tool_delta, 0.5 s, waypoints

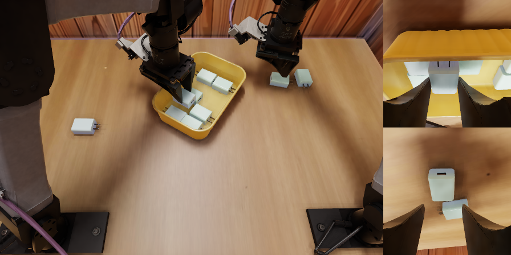R 250 443 459, -1 100 2, 24 -2 97, 50. L -21 445 366, 1 100 2, 55 -3 84, 34. Camera 504, 1 86 51, 100 -1 0

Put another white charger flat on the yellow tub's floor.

R500498504501500499501 L501500498500500499487
